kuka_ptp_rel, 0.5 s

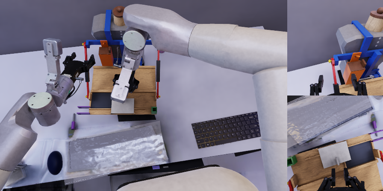R joints 107 8 -123 -65 41 -23 66, 431 34 185, -21 27 -94, 45 88 16, 19. L joints -46 58 54 -109 -80 22 22, 571 156 240, 85 -38 -36, -39 -92 7, 64. Camera 124 29 848, 38 -9 -92, -22 -98 0

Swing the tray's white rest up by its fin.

R: PTP_REL {A1 -0.12, A2 -8.64, A3 -1.44, A4 5.15, A5 -4.06, A6 -3.44, A7 4.16}
R: GRIP(20.1)
L: GRIP(65.2)
